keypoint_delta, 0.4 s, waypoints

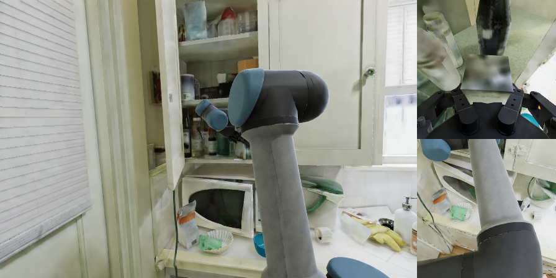R 171 125 1000, 68 64 35, 46 0 -89, 64. Camera 554, 0 9 100, 100 3 0

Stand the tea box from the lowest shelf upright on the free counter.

R499486487518499465482499536
